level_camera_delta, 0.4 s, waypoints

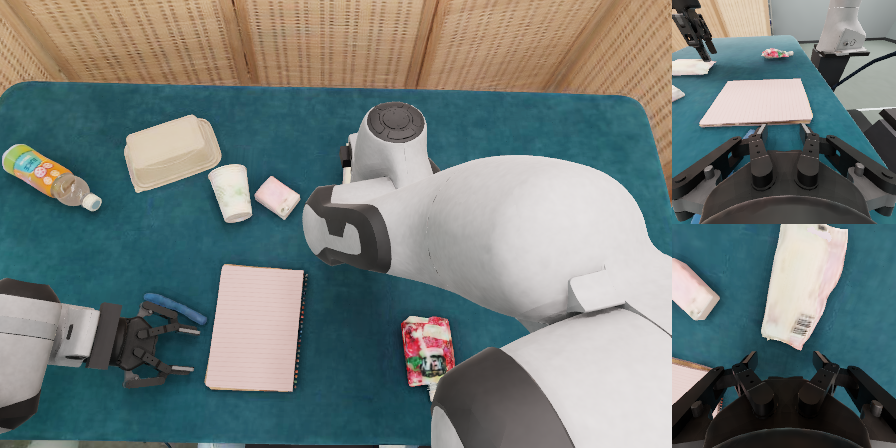R 71 816 322, -2 100 -1, 98 2 19, 85. L -241 837 99, 82 57 -5, -8 2 -100, 50. Camera 865, 1 93 37, 100 -1 0

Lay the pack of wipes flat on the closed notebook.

R505499502501499498501 L471465513499502509499
